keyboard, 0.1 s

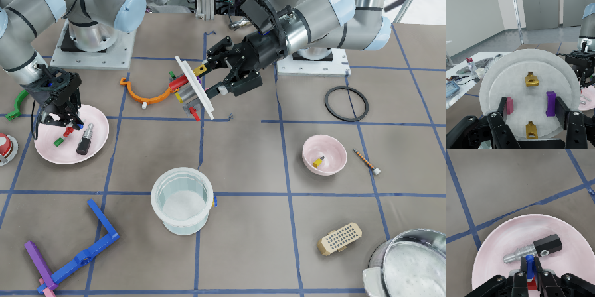R -352 732 489, 26 96 -11, -36 -1 -93, 12. L -13 485 428, -85 30 -44, -41 15 90, 62. Camera 801, 5 86 50, 100 -5 0

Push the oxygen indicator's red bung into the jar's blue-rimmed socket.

R> x12 L> x41
